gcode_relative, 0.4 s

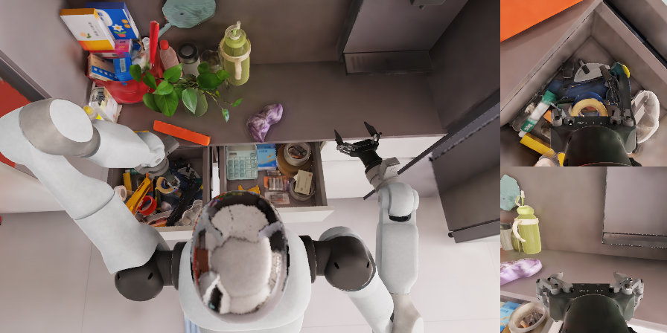R 426 -360 102, 94 22 -27, 23 -97 0, 102. L 321 262 -73, 1 0 -100, -72 -69 0, 70. Camera -42 -12 1036, 34 -1 -94, -5 -100 0

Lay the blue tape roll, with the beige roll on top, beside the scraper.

T2 G91 G1 X33.6 Y20.4 Z75.1 A0.2 B0.4 C-10.3 S29.7
